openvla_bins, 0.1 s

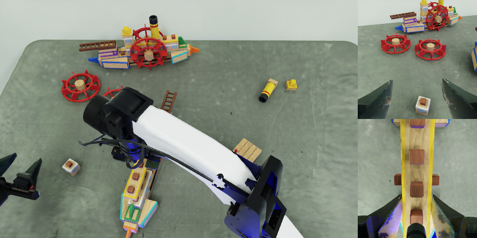R -89 103 638, 2 47 88, 97 21 -13, 31. L -337 92 578, 21 -54 82, 98 18 -13, 59. Camera 715, 0 -57 -82

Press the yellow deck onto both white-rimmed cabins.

128 128 128 128 128 128 0 128 128 128 128 128 128 173
